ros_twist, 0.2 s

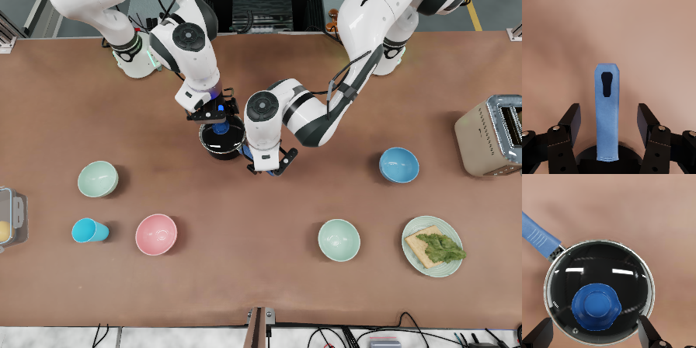R 371 -131 160, 0 1 -100, 9 -100 -1, 89. L 513 26 116, -1 1 -100, 75 -66 -1, 60. Camera 827 26 940, -32 -1 -95, 0 100 -1

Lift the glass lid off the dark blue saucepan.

right_twist: {linear: {x: 0.002, y: -0.001, z: -0.042}, angular: {x: 0.00, y: 0.00, z: 0.00}}
right_gripper: {position: 0.089}
left_twist: {linear: {x: 0.002, y: 0.000, z: -0.042}, angular: {x: 0.01, y: 0.01, z: 0.03}}
left_gripper: {position: 0.060}
